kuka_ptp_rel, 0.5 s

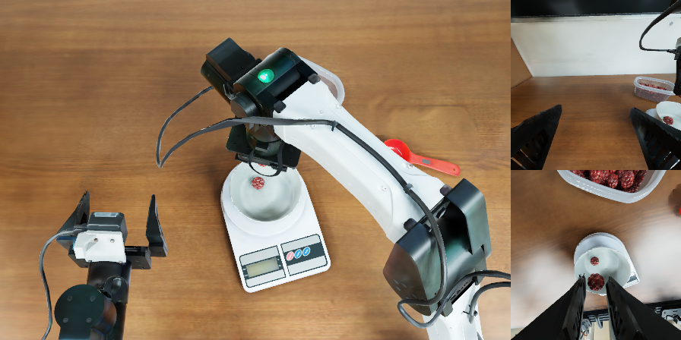R joints 41 121 114 -80 1 57, 323 30 147, 5 3 -100, -27 -96 -4, 23. L joints -2 0 0 -5 -1 2, 244 240 171, 99 -1 -10, -2 -100 -2, 95. Camera 29 35 897, 34 1 -94, 0 -100 -1

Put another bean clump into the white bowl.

R: PTP_REL {A1 3.24, A2 -0.85, A3 -14.69, A4 11.31, A5 -0.46, A6 6.97}
R: GRIP(22.0)
